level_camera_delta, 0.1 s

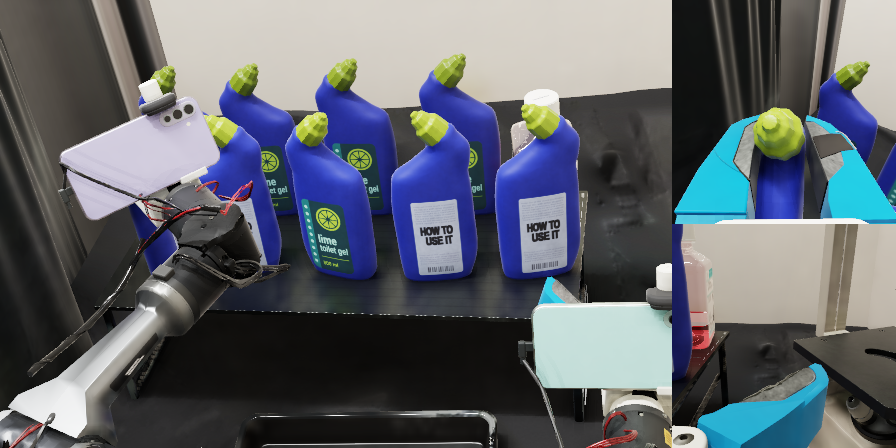R 201 647 757, 25 0 97, 97 3 -25, 141. L -340 537 982, -48 9 87, 87 -2 48, 36. Camera 883, -9 57 82, 99 16 0

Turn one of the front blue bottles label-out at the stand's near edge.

R500500500 L499472496507496505464
